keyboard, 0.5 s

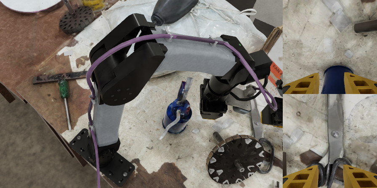R 362 643 306, -19 97 18, 97 21 -13, 25. L 188 636 345, 1 100 8, -11 8 -99, 26. Camera 729, 0 85 53, 100 0 0

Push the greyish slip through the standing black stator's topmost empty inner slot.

R> a20 r59 s14 i6 q4 j17 x5 L> d3 f24 w8 k2 l2 z4
